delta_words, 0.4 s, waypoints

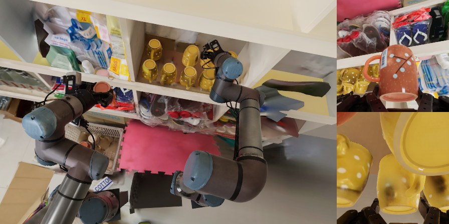R 290 823 650, -3 64 77, -100 1 -5, 72. L -206 698 352, 31 64 70, -91 -1 41, 64. Camera 920, 7 94 35, 100 -7 0

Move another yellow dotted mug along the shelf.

R down 7 away 1 tipaway 0 open 15 L right 0 close 41
